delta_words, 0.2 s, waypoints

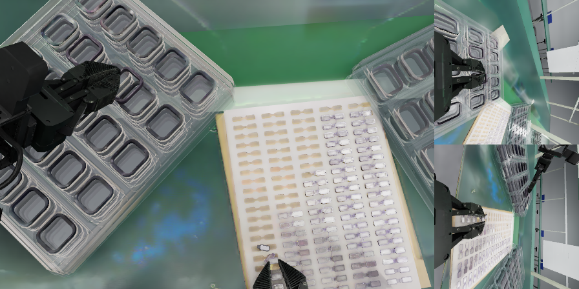R 84 840 35, -14 46 88, 98 -4 18, 13. L -150 768 306, 55 57 61, 73 2 -68, 2. Camera 863, 0 97 25, 100 0 0

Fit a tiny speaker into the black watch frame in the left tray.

R up 3 away 2 tipaway 1 close 3 L right 12 up 2 near 9 tipaway 0 close 2
